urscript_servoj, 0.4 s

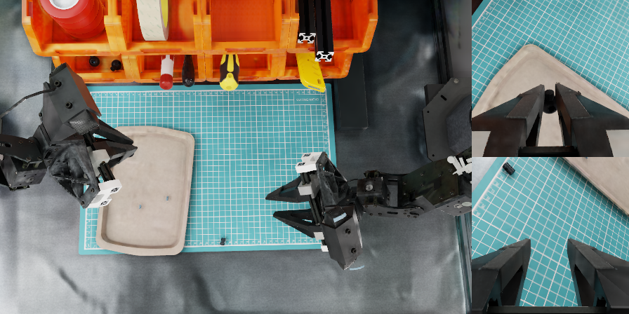R joints 31 7 56 49 -35 -60, -121 -97 65, 0 84 -55, 82 31 47, 28. L joints -21 -19 47 49 36 -88, -37 125 165, 21 -66 -72, -86 -47 18, 6. Camera -176 -5 800, 18 -4 -98, -3 -100 3
servoj([0.5480, 0.1172, 0.9722, 0.8637, -0.6123, -1.0413]) # right
rq_move(129) # right
servoj([-0.3699, -0.3349, 0.8164, 0.8481, 0.6281, -1.5350]) # left
rq_move(229) # left

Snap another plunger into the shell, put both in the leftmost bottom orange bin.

servoj([0.4884, 0.0514, 0.9840, 0.7457, -0.4170, -1.1580]) # right
rq_move(130) # right
servoj([-0.4488, -0.3264, 0.7823, 0.9957, 0.8856, -1.7509]) # left
rq_move(255) # left
